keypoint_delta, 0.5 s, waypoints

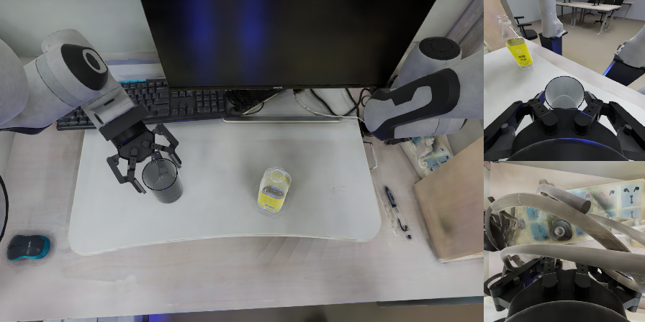R 400 782 446, 11 99 2, 19 0 -98, 37. L -172 673 269, 50 62 -60, -76 -2 -65, 85. Camera 803, 1 91 42, 100 -1 0

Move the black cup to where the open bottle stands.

R498500500507500467494500535 L503500496500506505500502505
